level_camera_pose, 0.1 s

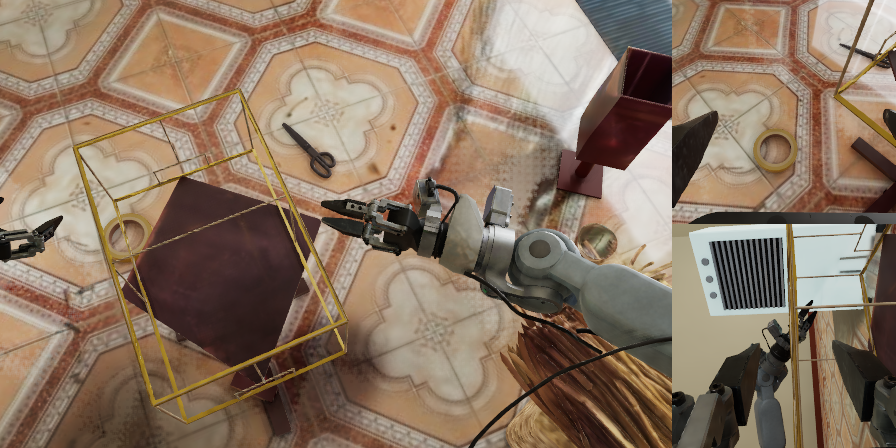R -9 743 361, -97 0 25, 0 100 0, 50. L -457 813 405, 28 57 78, 95 -3 -31, 101. Camera 1198, 0 91 42, 100 0 0
R498686340403500525500600500050 L386703351528557578595497469101

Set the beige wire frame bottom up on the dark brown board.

done
